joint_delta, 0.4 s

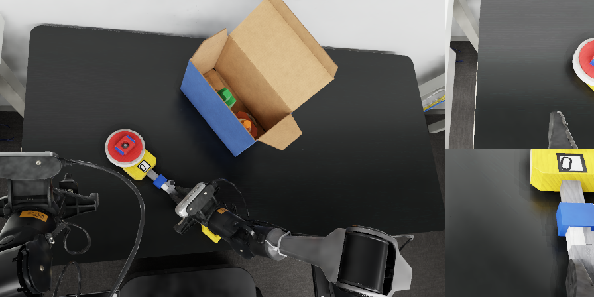R joints 67 123 -49 31 -33 -9, 243 93 34, 53 57 -62, 69 -72 -8, 16. L joints 11 58 -49 -10 53 15, 259 317 268, 56 -4 -83, -6 -100 0, 35. Camera 163 197 850, 22 -27 -94, -12 -96 25

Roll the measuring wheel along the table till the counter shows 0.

R503561493465402504484 L500500500500500500501
